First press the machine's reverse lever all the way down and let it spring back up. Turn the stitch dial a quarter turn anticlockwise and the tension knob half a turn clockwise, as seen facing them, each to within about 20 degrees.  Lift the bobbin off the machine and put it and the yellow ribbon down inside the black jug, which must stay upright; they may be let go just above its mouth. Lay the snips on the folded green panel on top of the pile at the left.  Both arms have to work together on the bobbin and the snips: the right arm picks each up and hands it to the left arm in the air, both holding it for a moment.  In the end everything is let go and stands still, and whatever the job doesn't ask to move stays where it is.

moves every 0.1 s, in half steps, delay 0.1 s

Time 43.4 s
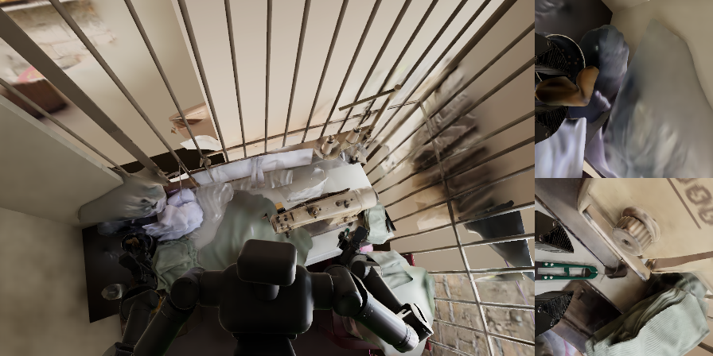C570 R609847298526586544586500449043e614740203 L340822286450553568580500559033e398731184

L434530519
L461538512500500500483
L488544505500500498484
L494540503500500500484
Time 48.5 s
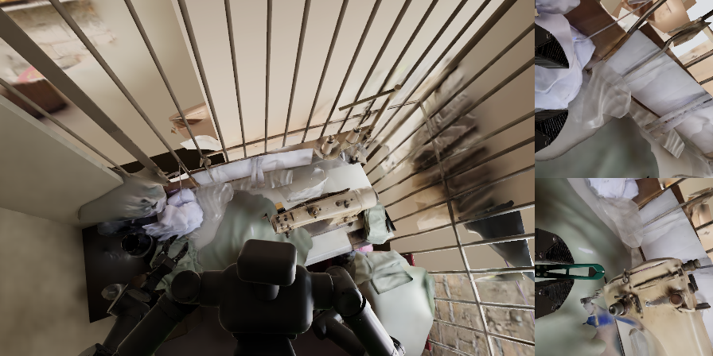C570 R519828270458542580589536528017e593744183 L402806288528553580573542446047e391709185

R374478551541436470490 L607480505496556520500
R377474573544438461490 L609480507498556520500e477490526
R380468588546442459490 L608494511498556520500e466510540
R383468594546444457490 L604508518498554520500
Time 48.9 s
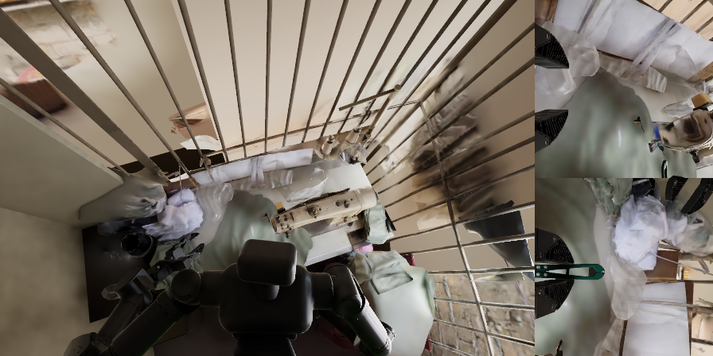C570 R488826276428536559562498578017e591758195 L427803288551563559533549419047e384705192

R383466594544446459490 L595522523500550516496
R385464592544446459490 L585530522499544514500
R409470573535458470490 L562530516499532510495
R431472555524470481490 L545520512499522506500
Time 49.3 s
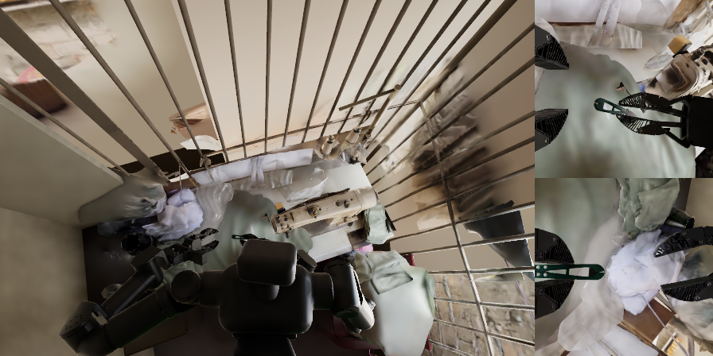C570 R469824290421546541525463589017e585772212 L442808292558570541501550413045e375710206

R468494525511486489490e474518537 L520512504498510504500
R489494511506498497490e486506505 L506502501
hold
hold
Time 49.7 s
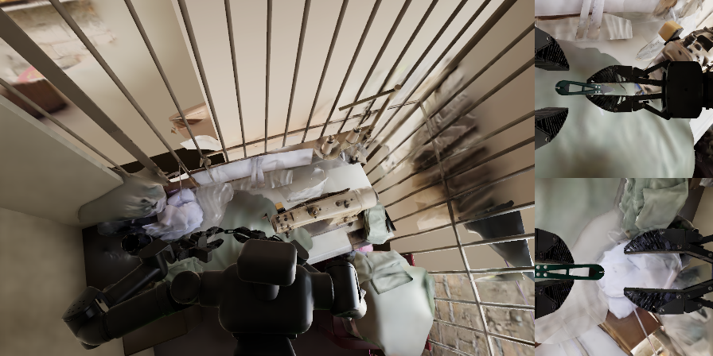C570 R460821297420548536510451587017e579777222 L448810293560572535492550414042e371713215

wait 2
L513514507
L524528516
L528530515
L523528512500502500500
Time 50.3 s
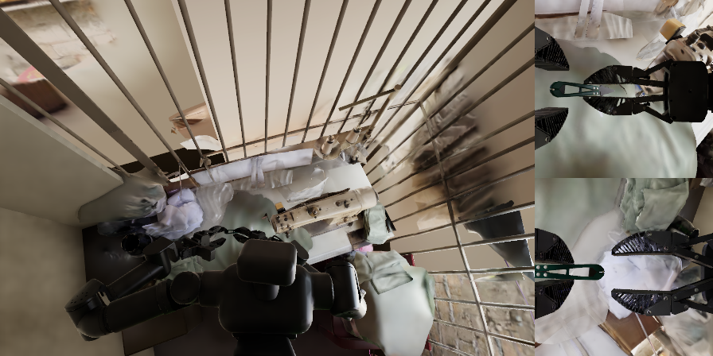C570 R460821297420548536510451587017e579777222 L451813295560572536492550414042e370714220

L519522510
L515518509
L508510503500500500466
L502504500500500500466
